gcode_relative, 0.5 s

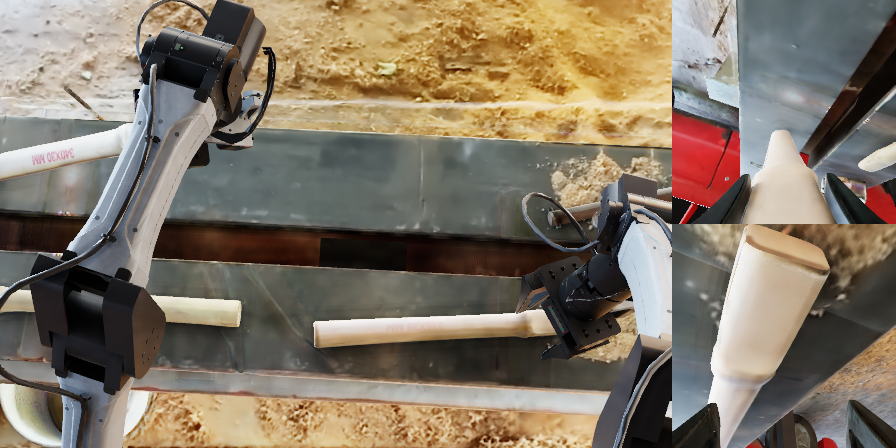R 273 -252 52, -24 34 -91, -89 -46 6, 61. L 451 228 168, 14 54 -83, -94 -19 -28, 36. Camera 57 -16 1065, 32 2 -95, 6 -100 0

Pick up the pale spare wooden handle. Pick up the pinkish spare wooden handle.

T1 G91 G1 X1.2 Y-8.3 Z-12.8 A0.1 B0.0 C-10.7 S61.2
T2 G91 G1 X0.0 Y0.0 Z0.0 A0.0 B0.0 C0.0 S33.0
